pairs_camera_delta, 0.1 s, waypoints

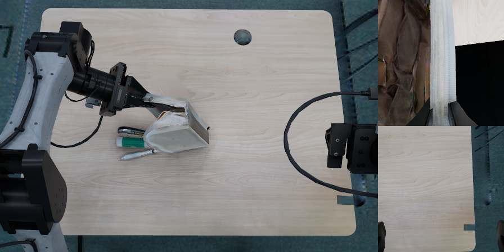R 277 16 573, 1 -22 97, 100 1 -1, 98. L -84 -51 747, 85 26 46, 19 -96 21, 12. Camera 867, 2 -26 -96

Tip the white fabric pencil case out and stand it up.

R: position x=+0 y=+0 z=+0 | L: position x=+18 y=-7 z=-3 rotation rx=-0.3 ry=+11.2 rz=-3.7 grip=-12
